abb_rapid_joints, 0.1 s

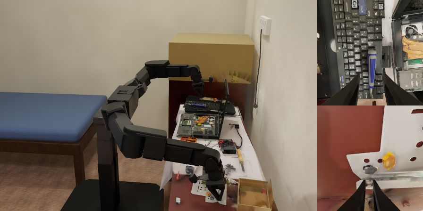R joints -103 66 114 -73 79 14 -67, 604 -520 16, 21 -3 -98, 16 99 0, 12. L joints 123 -77 -114 101 95 14 -82, 523 441 130, 28 -1 -96, -15 -99 -4, 37. Torso joints 200. Base. Camera 501 -1645 807, -12 93 -34, 99 12 0
T_ROB_R: MoveAbsJ [-102.6,65.9,113.8,-73.5,78.9,14.4,-66.9], vmax, fine, tool0;
T_ROB_R: g_MoveTo 11.7;
T_ROB_L: MoveAbsJ [123.5,-76.7,-113.9,100.7,94.9,13.7,-81.7], vmax, fine, tool0;
T_ROB_L: g_MoveTo 37.4;
Set_torso [199.9];
Set_base [0.0,0.0,0.0];

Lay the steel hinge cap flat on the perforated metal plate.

T_ROB_R: g_MoveTo 24.6;
T_ROB_L: g_MoveTo 37.6;
